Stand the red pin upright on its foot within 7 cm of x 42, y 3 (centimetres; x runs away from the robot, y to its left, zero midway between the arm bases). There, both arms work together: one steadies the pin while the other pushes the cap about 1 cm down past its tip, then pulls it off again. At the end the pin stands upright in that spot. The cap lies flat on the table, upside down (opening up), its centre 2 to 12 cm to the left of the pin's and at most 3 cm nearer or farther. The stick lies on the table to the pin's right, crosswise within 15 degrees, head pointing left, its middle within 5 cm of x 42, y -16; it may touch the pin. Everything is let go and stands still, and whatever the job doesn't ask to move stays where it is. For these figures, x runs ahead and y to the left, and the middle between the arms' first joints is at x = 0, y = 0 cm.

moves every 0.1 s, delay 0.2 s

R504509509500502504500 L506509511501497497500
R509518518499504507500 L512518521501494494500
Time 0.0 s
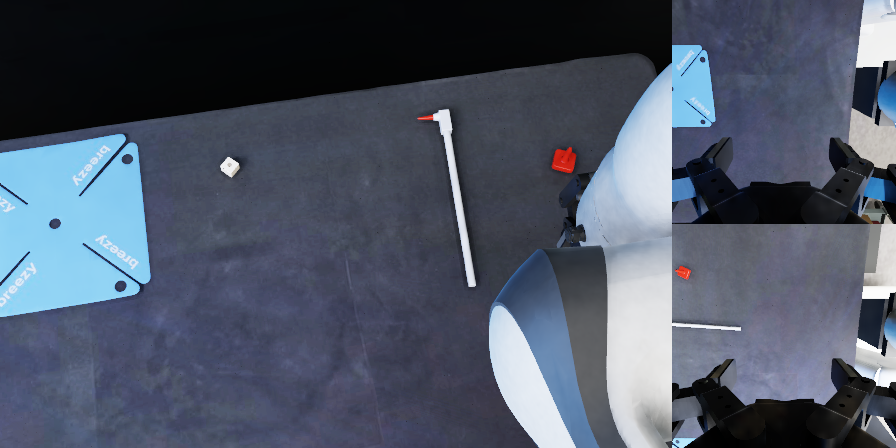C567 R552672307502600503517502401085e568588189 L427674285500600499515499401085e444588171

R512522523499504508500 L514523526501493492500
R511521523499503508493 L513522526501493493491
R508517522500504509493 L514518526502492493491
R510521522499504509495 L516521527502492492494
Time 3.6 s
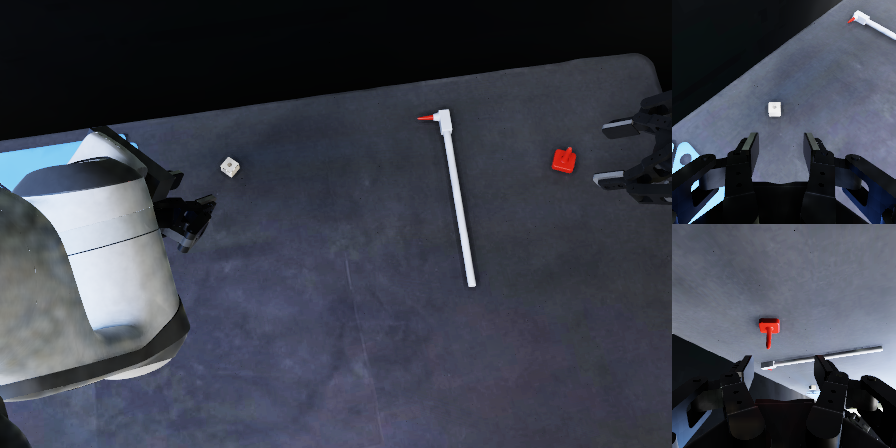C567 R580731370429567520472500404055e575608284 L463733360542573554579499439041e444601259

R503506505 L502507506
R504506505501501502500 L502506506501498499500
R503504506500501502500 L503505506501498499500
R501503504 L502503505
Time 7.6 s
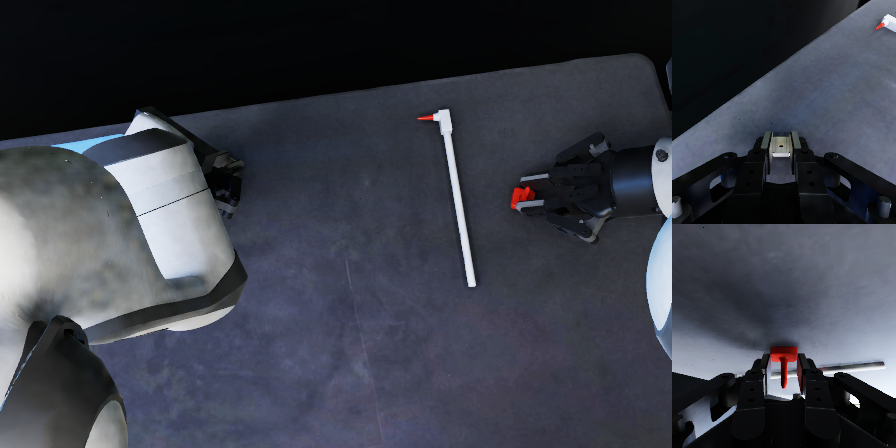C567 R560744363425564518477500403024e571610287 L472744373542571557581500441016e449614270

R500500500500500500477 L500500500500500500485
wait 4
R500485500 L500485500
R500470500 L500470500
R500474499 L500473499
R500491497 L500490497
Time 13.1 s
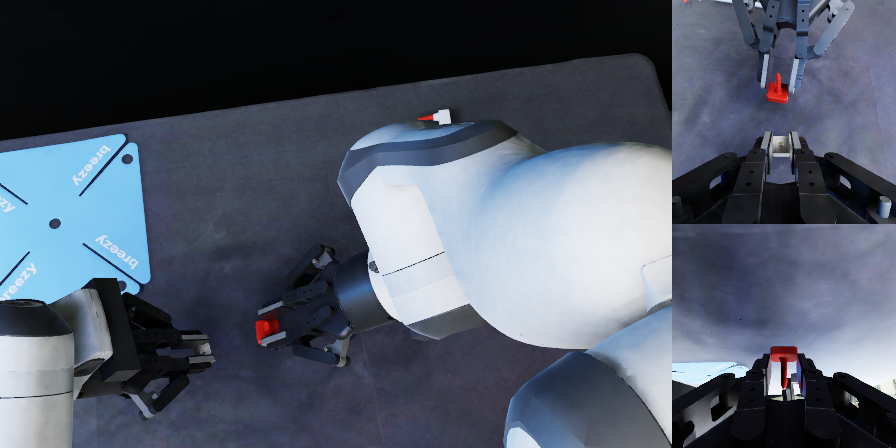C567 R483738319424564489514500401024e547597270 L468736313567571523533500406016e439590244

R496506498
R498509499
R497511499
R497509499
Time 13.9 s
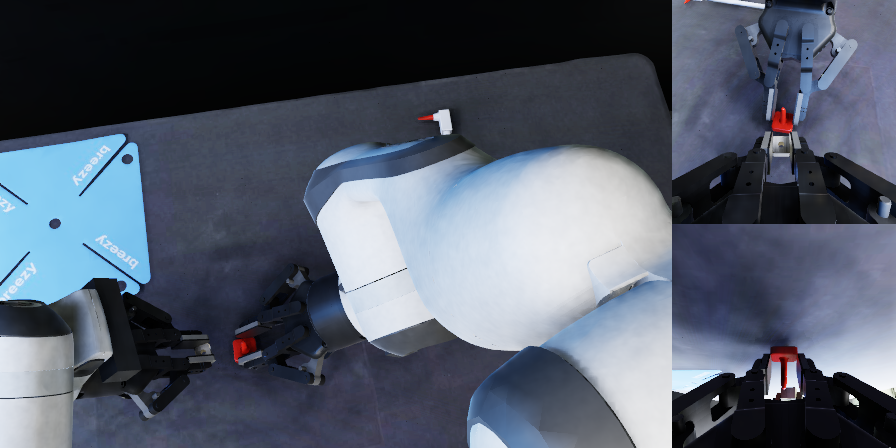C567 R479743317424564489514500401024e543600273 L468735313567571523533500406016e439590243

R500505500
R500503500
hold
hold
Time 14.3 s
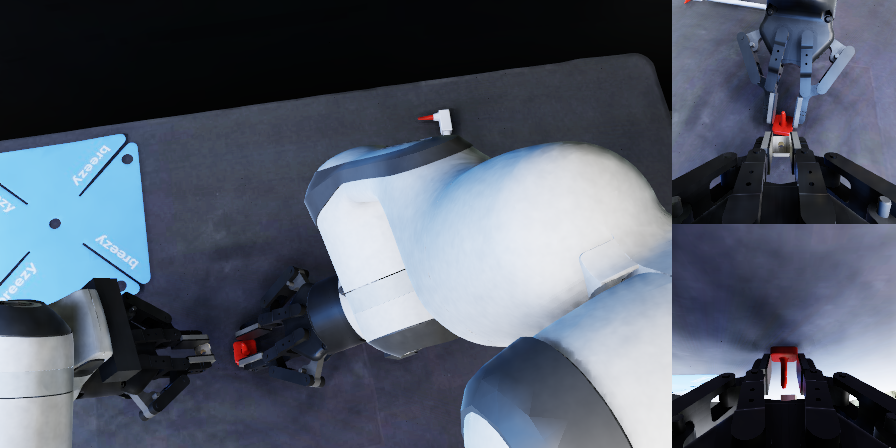C567 R479745317424564489514500401024e543601274 L468735313567571523533500406016e440590243

hold
L512498503
L521496505
L520497505
L514500504
L510501504
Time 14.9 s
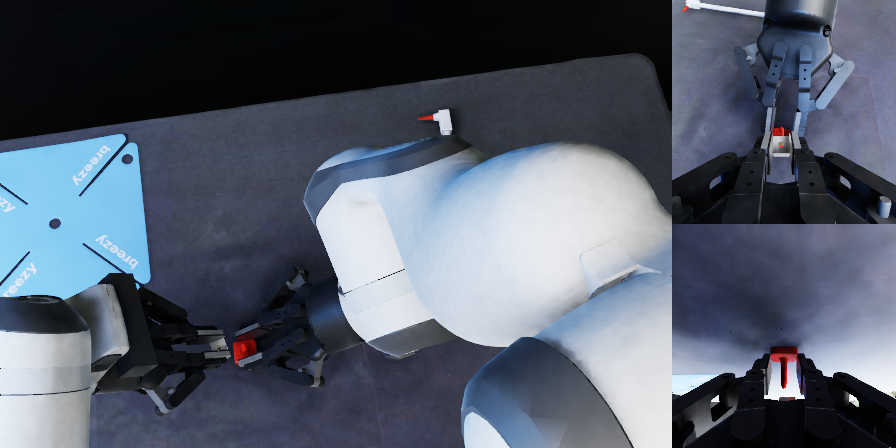C567 R479745317424564489514500401024e543601274 L474734315567571523532500405016e441590243

L512501505
L510502503
L504502502
L500504501
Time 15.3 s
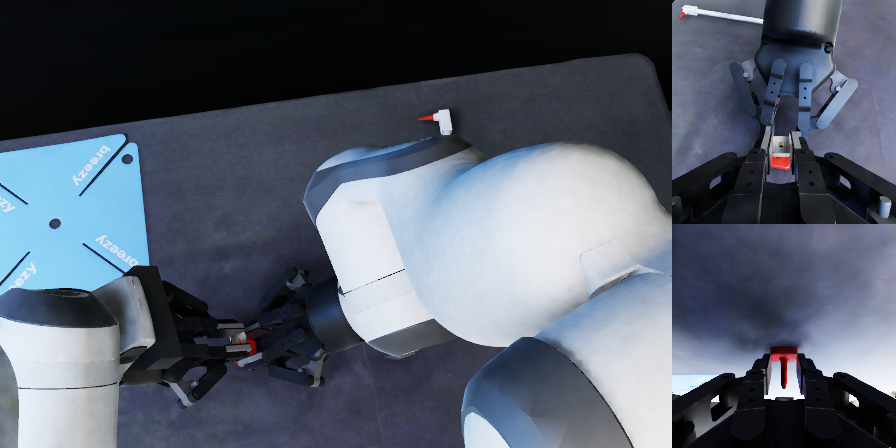C567 R479745317424564489514500401024e543601274 L478734316567570523533500405016e442590244

L500505501
L500507501
L500508501
L500508501
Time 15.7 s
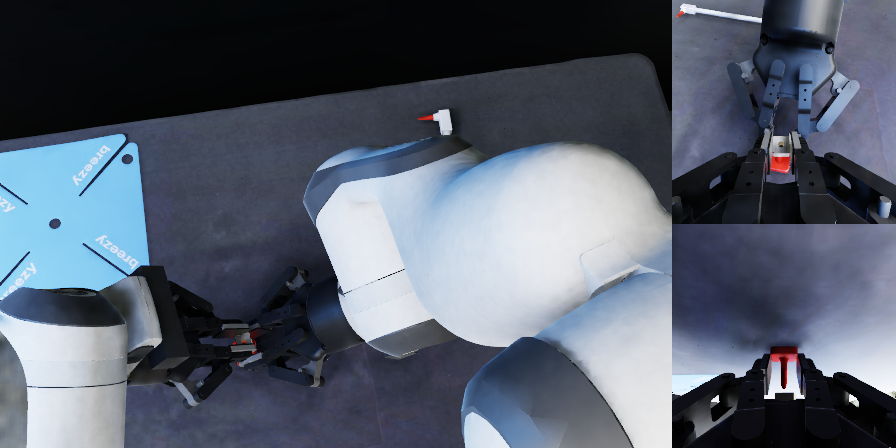C567 R479745317424564489514500401024e543601274 L479735316567570523533500406016e443591245

L499509501
L499511501
L499512500
L499512500
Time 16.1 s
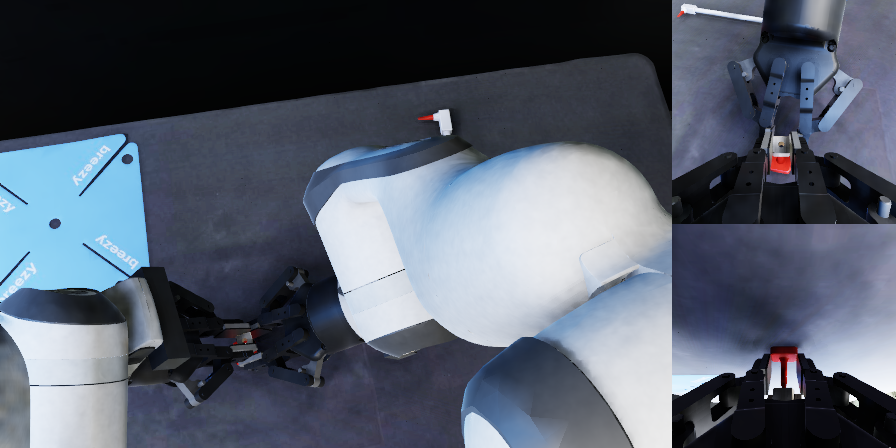C567 R479745317424564489514500401024e543601274 L479736316568570524533500406016e443591245

L499512500
L499512500
L499512499
L499512499
L498512499
L498512499
L498512499
L498512499
L498512499
L498512499
L498512499
L498512499
L498506499
L498499499
L498498499
L497497499
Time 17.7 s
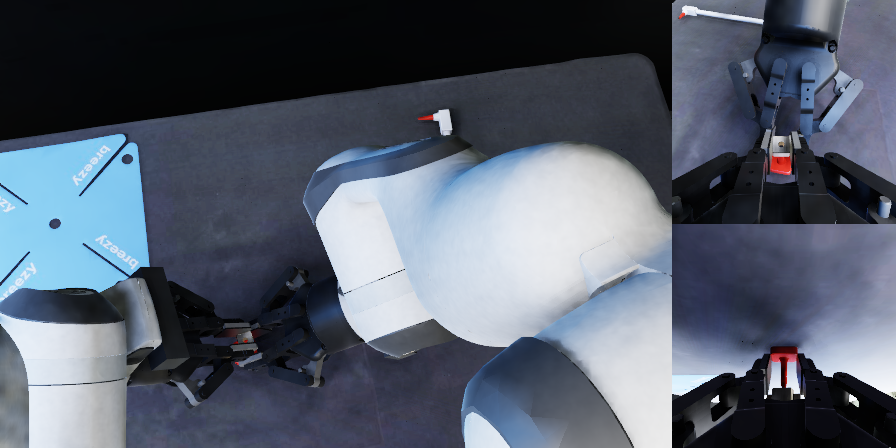C567 R479745317424564489515501401024e543601274 L478735316567570523533500406016e443591245

hold
hold
hold
hold
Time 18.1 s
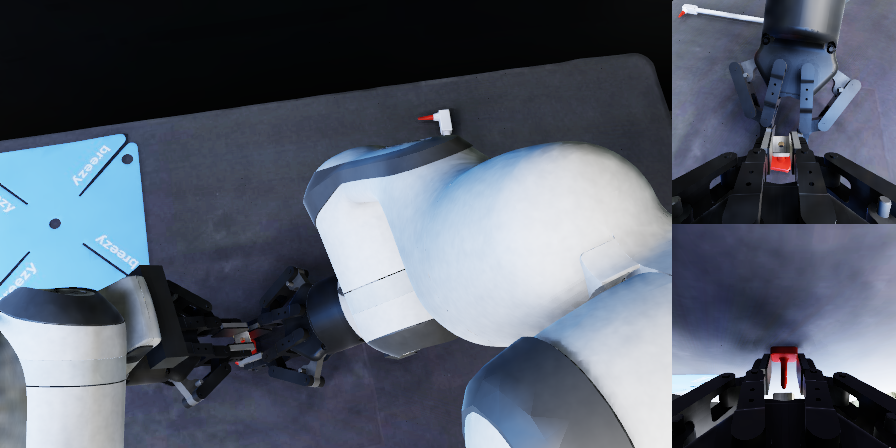C567 R479745317424564489515501401024e543601274 L478735316567571523533500406016e443591244

hold
hold
hold
L500502501
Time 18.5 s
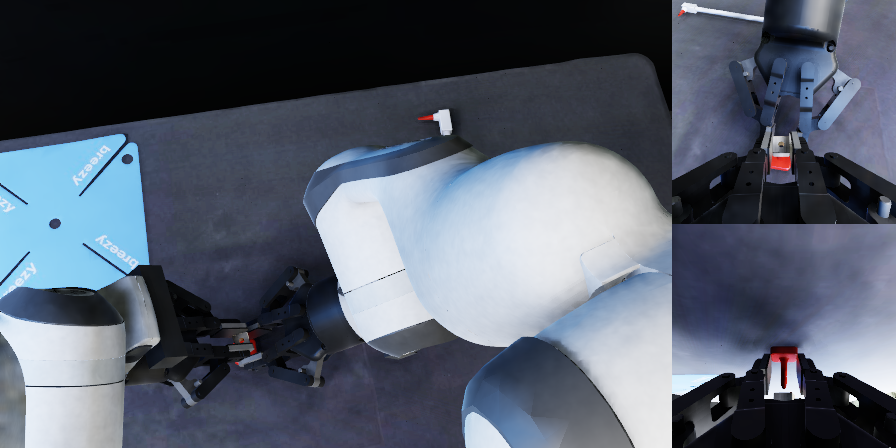C567 R479745317424564489515501401024e543601274 L478735316567571523533500406016e443591245

L500503501
L500505501
L500506501
L500507500
L500507501
L501506501
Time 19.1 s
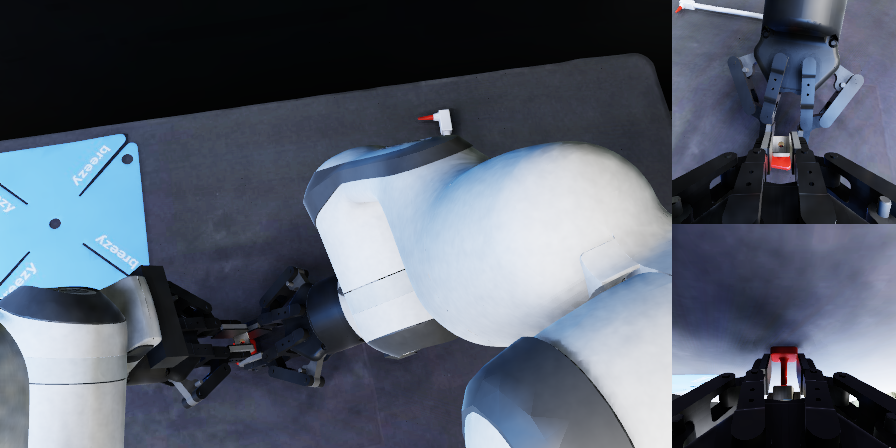C567 R479745317424564489515501401024e543601274 L478737316567571522533499405016e443592246

L501505501
L500503500
L500502500
L500502500
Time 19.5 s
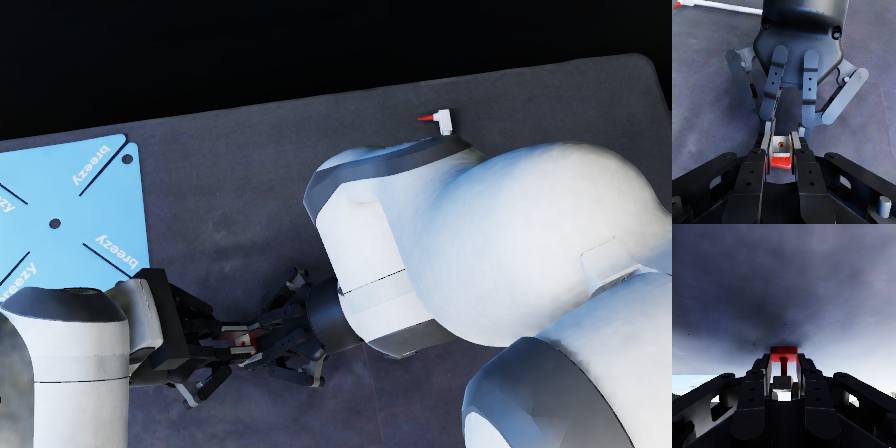C567 R479745317424564489515501401024e543601274 L478738316567571523533499406016e443592248

L500502500
L500502500
L500502500
L500502500
L500502500
L500502500
L500502500
L500502500
L500502500
L500502500
L500503500
L500505500
L500505500
L500505500
L500505500
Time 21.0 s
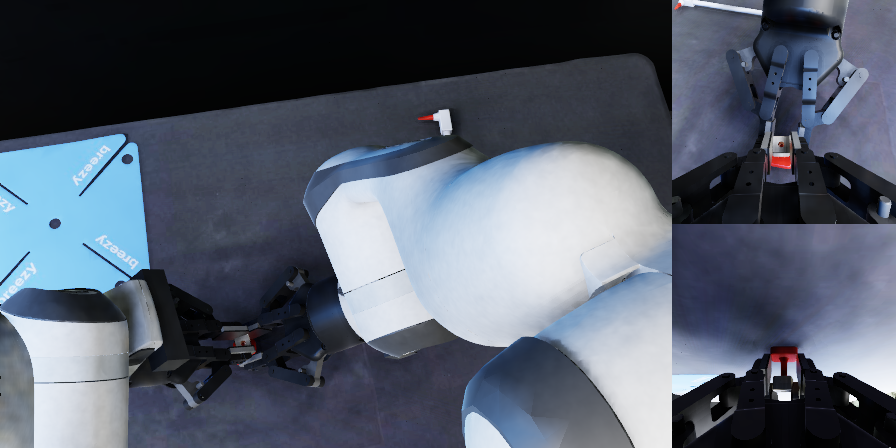C567 R479745317424564489515501401024e543601274 L478738316567570523533500406016e443592248

L500505500
L500505500
L500505500
L500505500
L500505500
L500505500
L500505500
L500505500
L500505500
L500505500
L500498500
L500491500
L497485500498500508490
L494480500496499514490
L491487500494498518490
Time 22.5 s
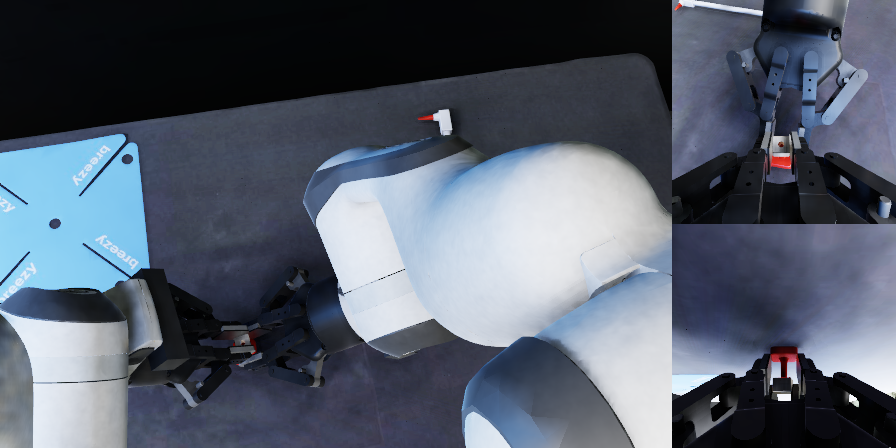C567 R479745317424564489515501401024e543601274 L477735317562575522533500406016e444591244

L491496498494498517490
R501501500499499500526 L490505498493499518490
R501501500499499500526 L492503500494498518490
R511490501499500500526 L493501500494498518490
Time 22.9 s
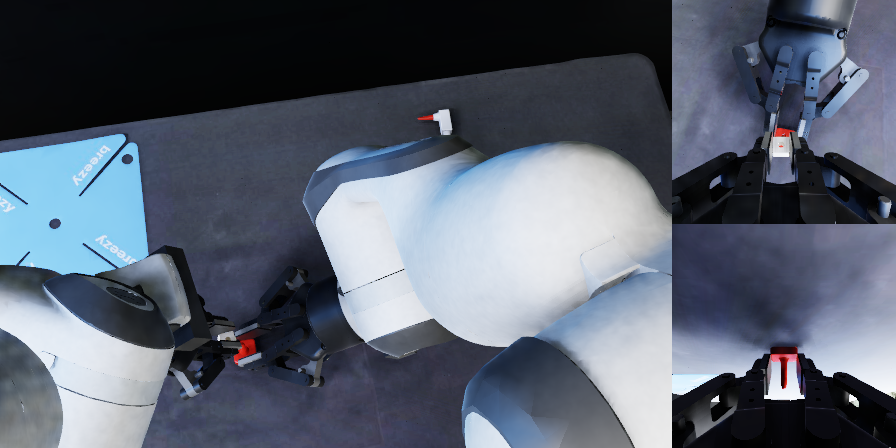C567 R479745317424564489515501401024e543600274 L474734316544588516535500406016e447588239

R518475504500500501518 L490502499494498517490
R516474502500500501509 L493501499496499511490
R518477502499498499500 L494500500497499509490
R522483502499495496500 L494501500496499510490
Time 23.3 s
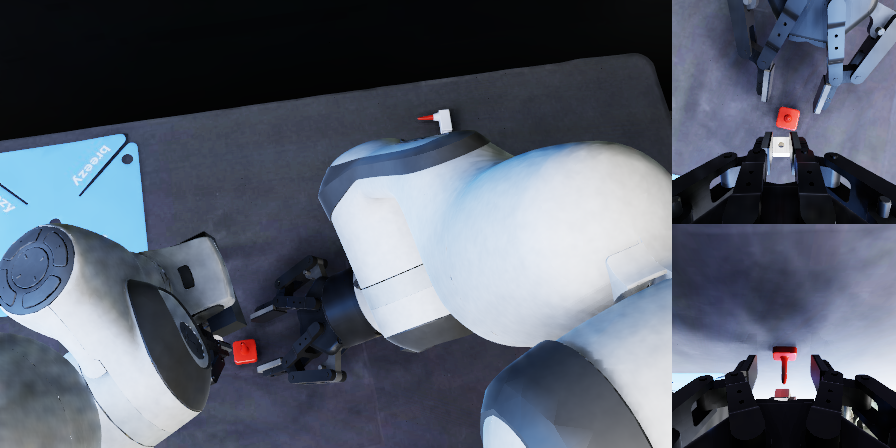C567 R486739319425565489516501401050e547597270 L471735316523597509537500407016e450588239

R530476506500494495500 L494501500496499512490
R519478504500497498500 L497500501497499508490
R520487501500494496500 L494501500497499509490
R525493503501490492500 L493502500495499511490
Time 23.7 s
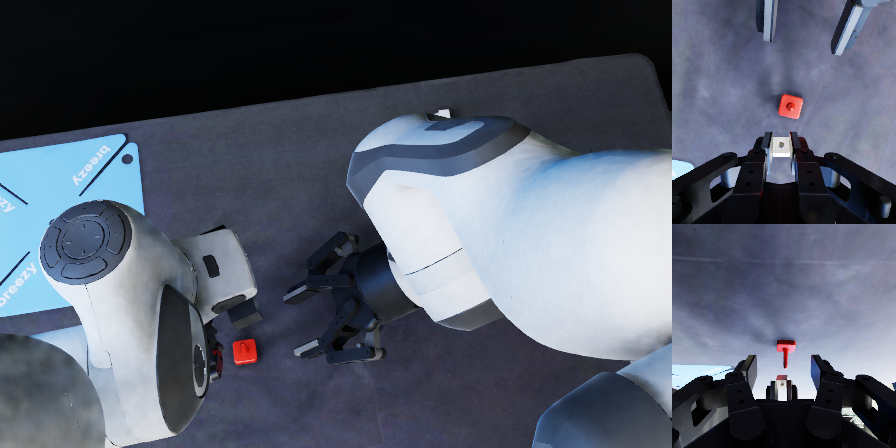C567 R495733321429569486521501402050e550593266 L469736316511599505538500407016e452589239

R530488509501491491500 L494502501496498512490
R529485508501491492500 L495501502496498512490
R530489504502489491500 L492502500495499514490
R526492505501491492500 L493501501495499512490
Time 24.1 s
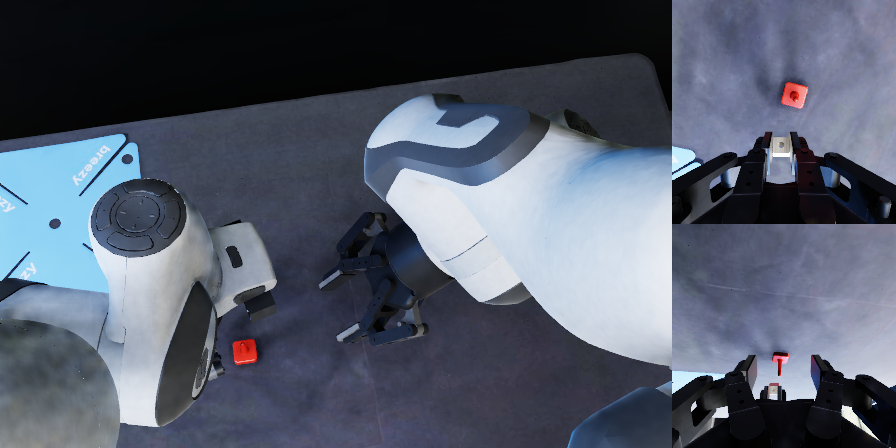C567 R506731324441578480535502406050e552591263 L467737316496600498539500408016e455590240

R526490506502492492500 L494501503496498512490
R529490505503490491500 L492503500495498513490
R527490506503492492500 L493502501496499512490
R527489506503492492500 L496501502496499512490
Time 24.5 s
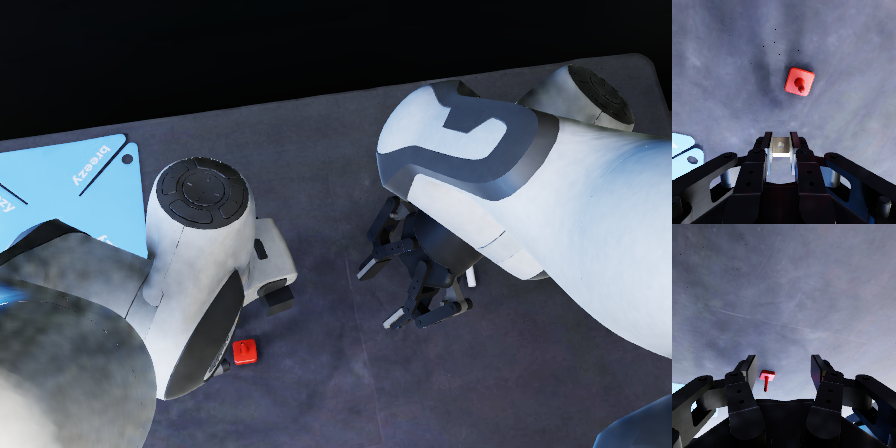C567 R518729328455586476548502412050e554589261 L463738315479597490541499409016e459592243

R530491505504489491500 L492501500495499513490
R527491505503491492500 L492501501496499512490
R526490505504492493500 L496502503496499511490
R530491506505490492500 L492502500495498513490
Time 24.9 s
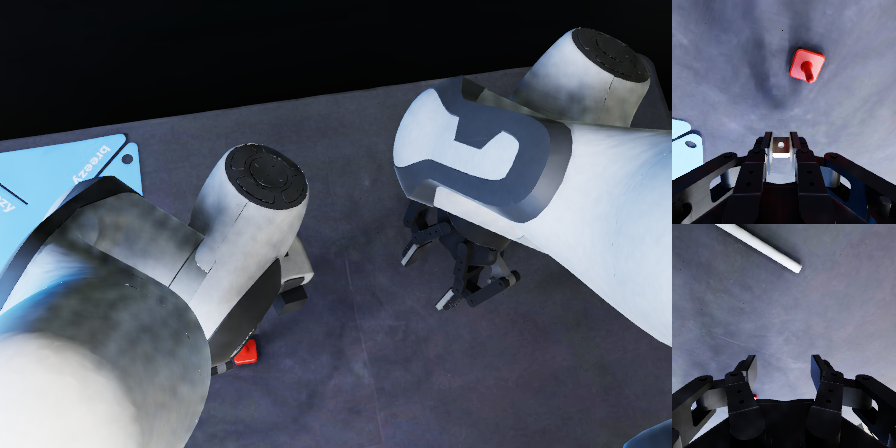C567 R530726331468592477560501420050e556588258 L462740316463591483542500409016e465596246

R529491506505492493500 L493502501496498512490
R528490504504492494500 L495504503496499511490
R530491505506490493500 L493504500495499512490
R528492505506492493500 L492503502495499512490
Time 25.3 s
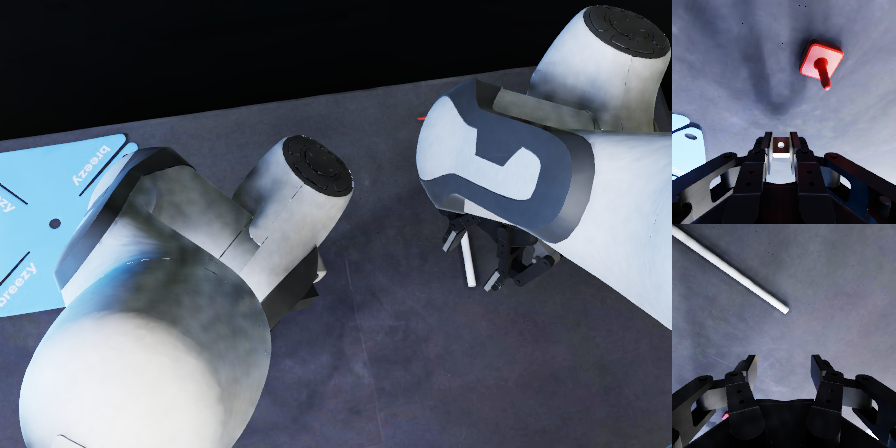C567 R542723335481597482572501431050e558587255 L458742315448581474544500410016e472603251

R528491504506492494500 L497505503497499509490
R530491505507490493500 L497505500497499507490
R528492505506492494500 L496504500498499505490
R528492504506492495500 L497503501499500503490
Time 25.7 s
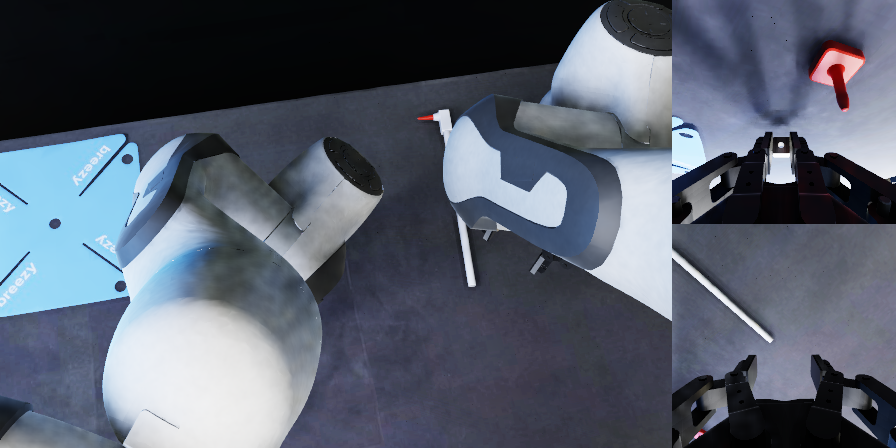C567 R553721339491599490581501441050e560586253 L457744315439574470545500411016e477609254

R530492506508491494500 L499502501500500502490
R528492506507492495500
R514495499503497498500 L500501501
R501497499
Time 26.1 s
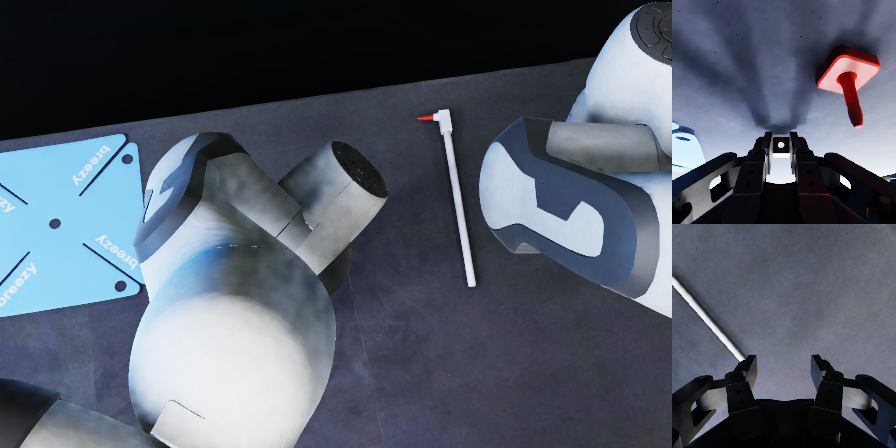C567 R565719342500600500588500452050e562585250 L456745315437571469545500411016e478611256

R498498499 L500499500500499501525
R499498498 L500499500500499501525
R500498498 L500498501500500501524
R500498498 L500498500500500500516
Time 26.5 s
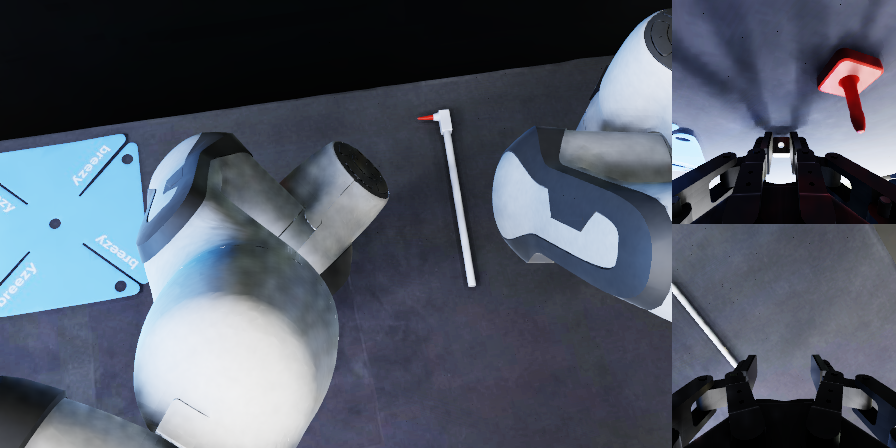C567 R565718342500600500588501452050e563584249 L456745315437570468545500411025e479611256

R500498499 L499495499503500493507
L498492498507500485500
L495490497509500480500
L493492496508500481500
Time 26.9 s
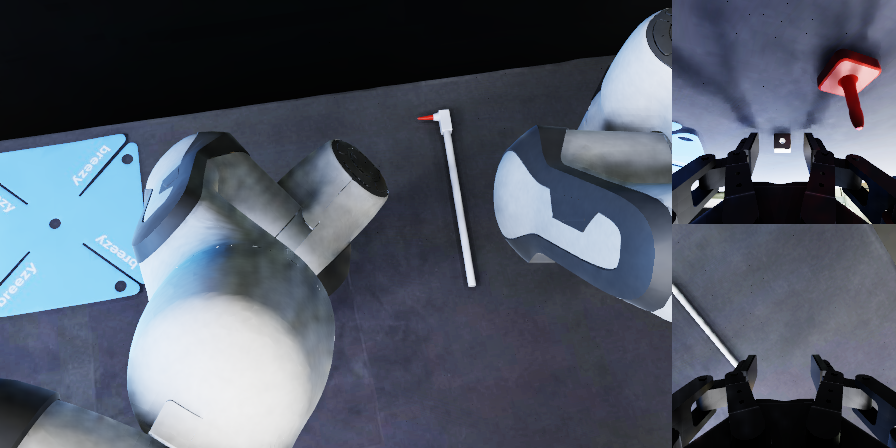C567 R565718342499600500588501452050e563584249 L456743316446580474545501411041e473606253

L496499497508500482500
L499501497508500482500
L497500496508500482500
L497499497508500481500
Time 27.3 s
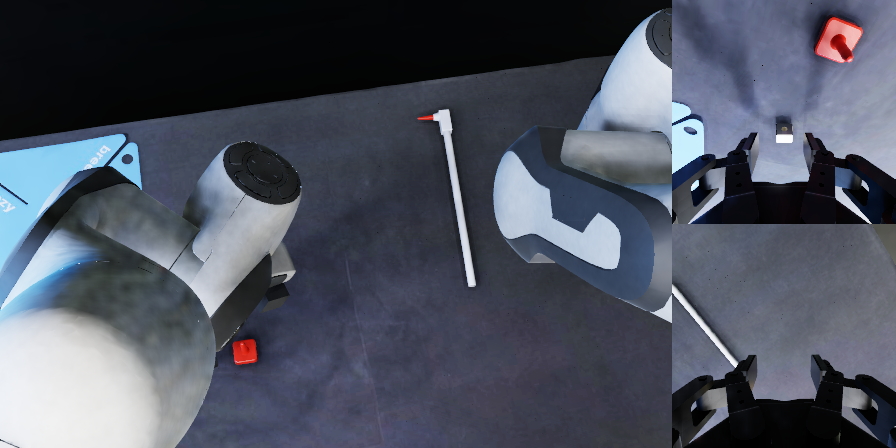C567 R565718342499600500588501452050e563584249 L455742315466592483545501411041e463596247

L497500497508500481500
L498500497508500481500
L498500497508500482500
L499500497508501482500
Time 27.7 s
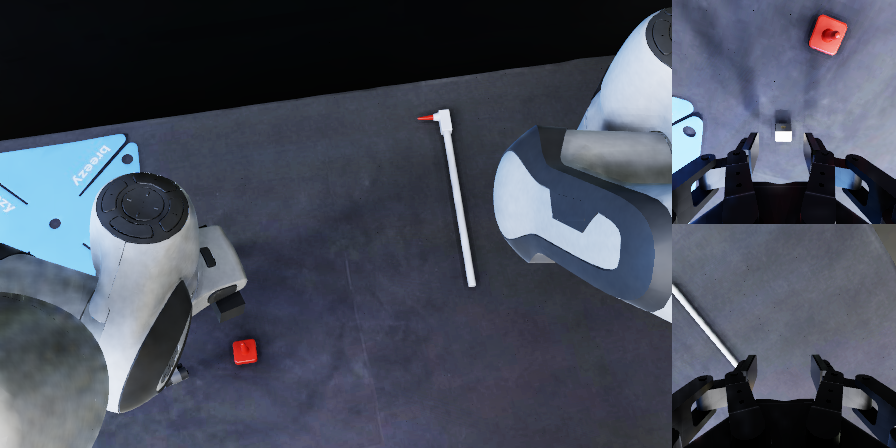C567 R565718342499600500588500452050e563584249 L453741314490599496546500411041e453591243

R490501507500493500500 L498500497508501481500
R479502514500486500500 L498500499509500481500
R472504520500484500495 L498500499509500481500
R474505520499484500495 L499500498508500483500
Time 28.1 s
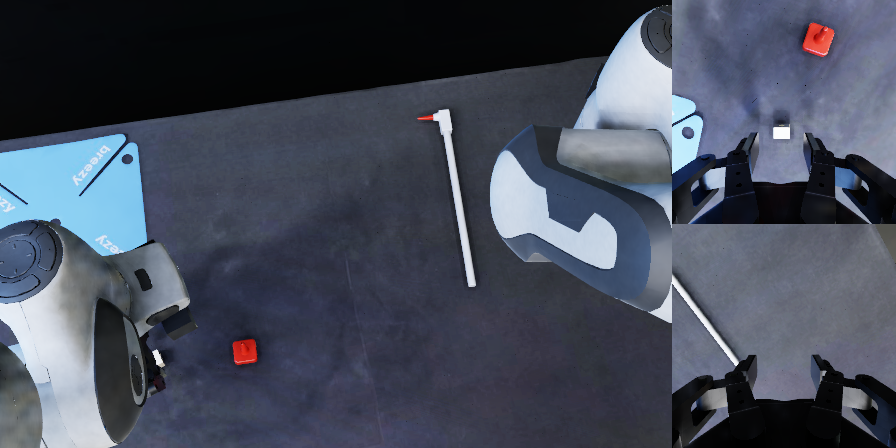C567 R561718344500600500592500461050e562585250 L452741313515599507546500411041e444589242

R488503511500491501500 L499500499506500487500
R487502511500491501500 L499500501507500486500
R482502513500486501500 L500501501508500484500
R475503518500485500500 L498502500509500483500
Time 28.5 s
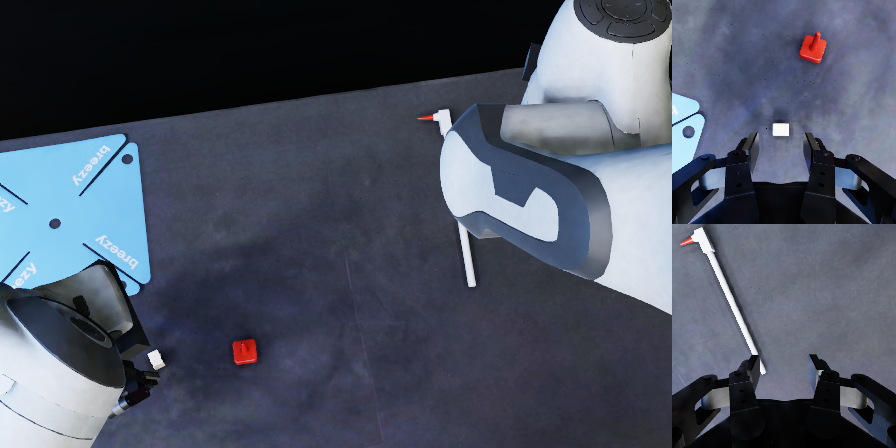C567 R554719349500600500597500478045e558587256 L451741313534593517546499411041e437590243

R478504516500488500500 L495502500507500486500
R487503512500490500500 L499501501505500489500
R494502506500494500500 L501500501503500494500
R493502506499496500500 L499501500503500495500
